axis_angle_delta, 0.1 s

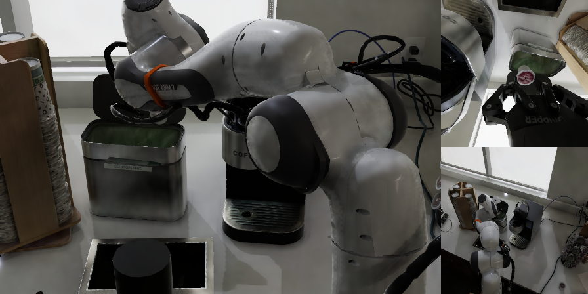R 724 241 327, 53 -6 -85, 6 100 -3, 50. Camera -452 274 902, 85 -13 -51, -15 -99 0

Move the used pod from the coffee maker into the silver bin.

position: 4.7 5.3 -2.6; rotation: 0.19 -0.88 0.43 8.1; gripper: 4.0
